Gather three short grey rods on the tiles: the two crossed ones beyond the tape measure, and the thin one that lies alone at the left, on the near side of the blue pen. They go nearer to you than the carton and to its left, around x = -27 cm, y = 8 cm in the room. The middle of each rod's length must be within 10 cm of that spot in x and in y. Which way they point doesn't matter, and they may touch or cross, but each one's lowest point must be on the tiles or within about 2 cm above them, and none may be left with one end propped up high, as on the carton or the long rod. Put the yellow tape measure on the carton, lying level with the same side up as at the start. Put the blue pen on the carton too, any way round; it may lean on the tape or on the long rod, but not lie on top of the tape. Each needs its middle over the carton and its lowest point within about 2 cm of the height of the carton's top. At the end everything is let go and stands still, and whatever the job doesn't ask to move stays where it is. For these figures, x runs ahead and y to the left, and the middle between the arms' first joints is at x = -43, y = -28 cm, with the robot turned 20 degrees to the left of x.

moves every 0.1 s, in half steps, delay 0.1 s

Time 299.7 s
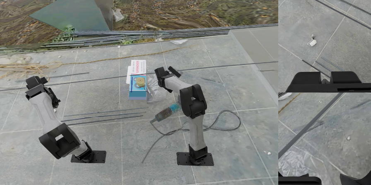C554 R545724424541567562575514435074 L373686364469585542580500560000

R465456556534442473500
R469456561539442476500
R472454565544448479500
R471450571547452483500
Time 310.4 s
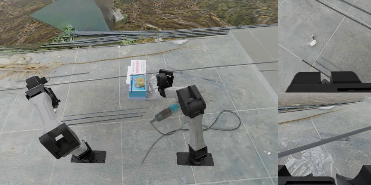C554 R543723435523543587597497475056 L373686364469585542580500560000

R484370431478488499500
R501376410475482499500
R528394375476478502500
R539408361480474507500
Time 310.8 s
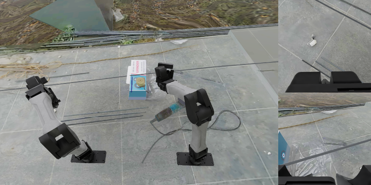C554 R541701425518550585598495482056 L373686364469585542580500560000

R547438359482472508500
R549464367482472508500
R540484398485478505500
R527494421486482504500
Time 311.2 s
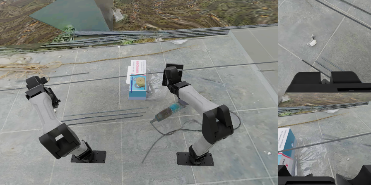C554 R549690407508554584600499491056 L373686364469585542580500560000

R510498450492484502500
R506502466495488501500
R505502475495492501500
R505498480497494501500
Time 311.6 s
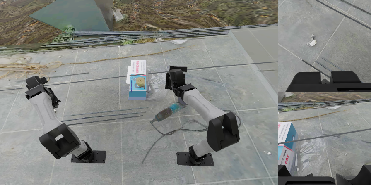C554 R549691403504557582600499496056 L373686364469585542580500560000

R506494482
R506490485
R505492487
R505494491
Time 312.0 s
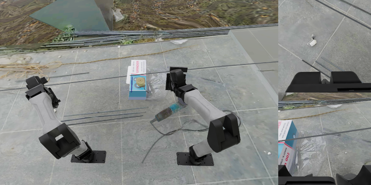C554 R550690402503558582600499497056 L373686364469585542580500560000

R501500494
R499504497
R501504498
hold
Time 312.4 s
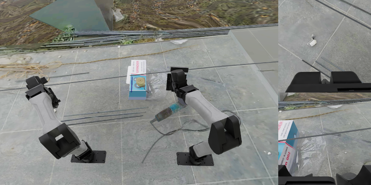C554 R550690401502558582600500498056 L373686364469585542580500560000

hold
hold
hold
hold
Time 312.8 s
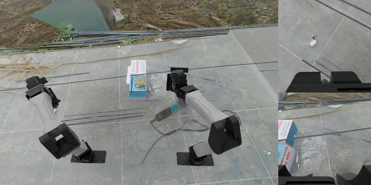C554 R550690401502558582600500498056 L373686364469585542580500560000

hold
hold
hold
hold
